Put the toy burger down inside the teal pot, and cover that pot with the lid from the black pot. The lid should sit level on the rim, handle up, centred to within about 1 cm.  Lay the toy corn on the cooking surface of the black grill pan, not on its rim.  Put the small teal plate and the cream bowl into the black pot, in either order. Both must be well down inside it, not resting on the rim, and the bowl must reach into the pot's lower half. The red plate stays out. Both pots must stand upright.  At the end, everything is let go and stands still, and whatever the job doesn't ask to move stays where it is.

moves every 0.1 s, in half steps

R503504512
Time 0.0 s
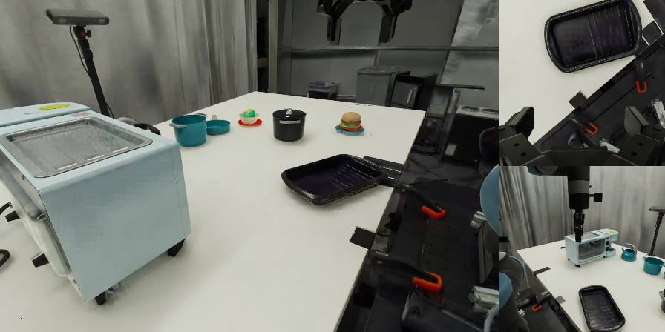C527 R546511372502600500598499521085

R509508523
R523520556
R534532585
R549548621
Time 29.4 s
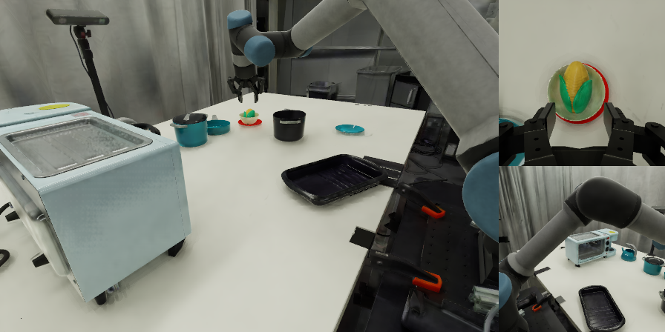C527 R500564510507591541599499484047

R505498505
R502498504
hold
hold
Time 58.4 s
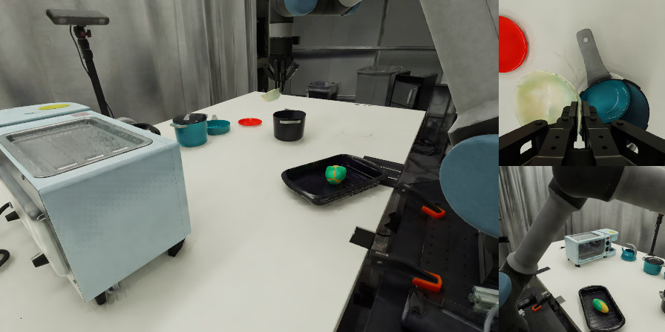C527 R529551487500600499592499461004

R585502387
R568506409
R547504438
R533502458
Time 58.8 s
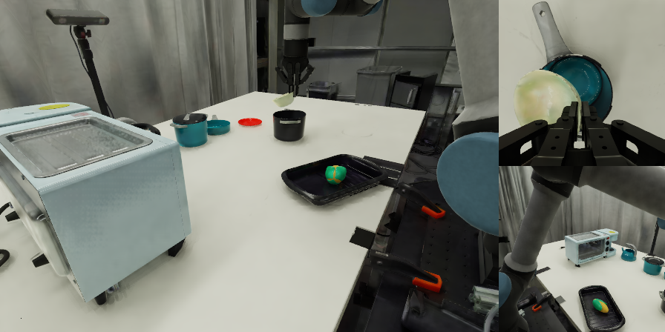C527 R538552476500600499592499461004

R519498476
R510496487
R505494493
R502494498
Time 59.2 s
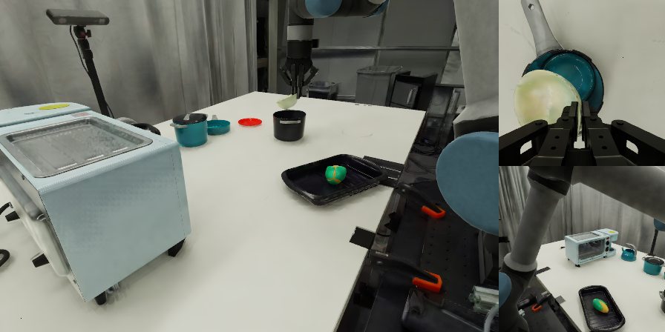C527 R539553473500600499592499461004

R502492500
R500492500
R500494500
R500496500
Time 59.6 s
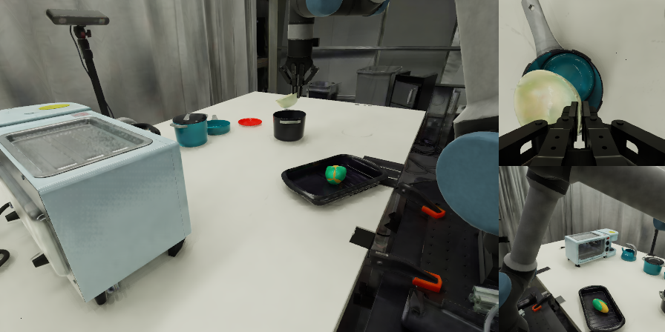C527 R540552473500600499592500461004

hold
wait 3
R500512500
R500522500
R500552500
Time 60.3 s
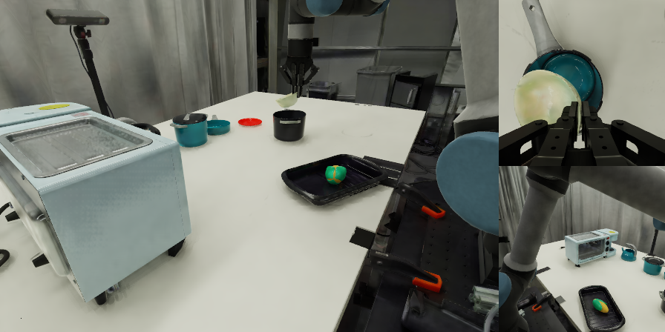C527 R540552473500600500592500461004

R502580500
R502600500
R502612500
R502602500
